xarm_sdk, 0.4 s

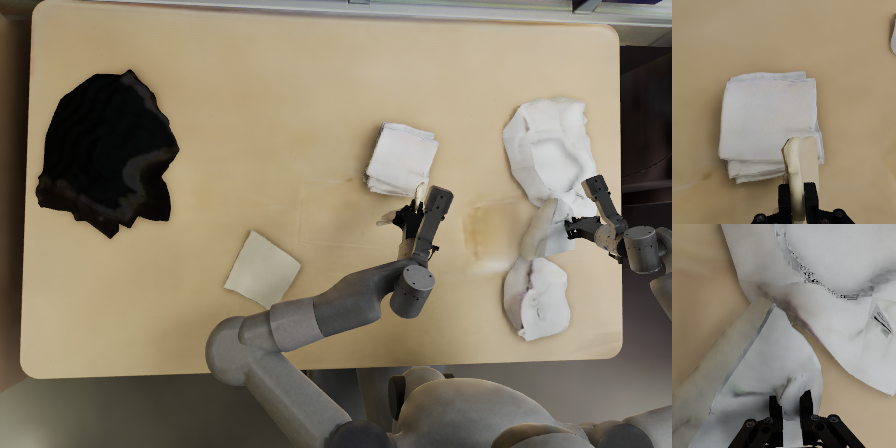R 418 -378 98, 26 6 -96, 38 -92 4, 11. L 444 60 263, 64 -23 -73, -27 -96 6, 9. Camera 375 357 1403, 3 -11 -99, 0 -99 11
right.set_servo_cartesian([418.5, -377.8, 97.8, 177.6, -15.3, 23.1])
right.set_gripper_position(134)
left.set_servo_cartesian([444.4, 60.4, 262.6, 175.5, -42.7, -12.9])
left.set_gripper_position(108)

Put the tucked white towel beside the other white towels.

right.set_servo_cartesian([407.2, -453.9, 58.2, 179.3, -10.5, 16.5])
right.set_gripper_position(0)
left.set_servo_cartesian([485.2, -13.5, 250.7, 175.7, -45.3, -14.7])
left.set_gripper_position(0)
